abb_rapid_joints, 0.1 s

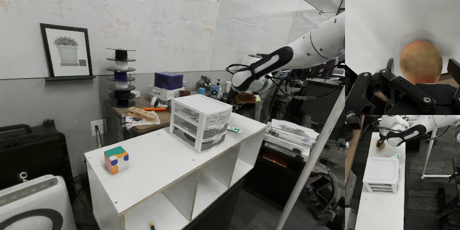R joints -24 60 3 -67 -3 147 -1, 782 -305 47, 31 -10 -95, 34 94 1, 88. Camera 275 537 396, 70 -60 -39, -62 -78 8
MoveAbsJ [-24.0,60.2,3.4,-67.2,-3.4,147.4,-0.8], vmax, fine, tool0;
g_MoveTo 88.2;

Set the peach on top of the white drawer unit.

MoveAbsJ [-23.2,64.0,2.9,-62.4,-3.8,147.4,-0.4], vmax, fine, tool0;
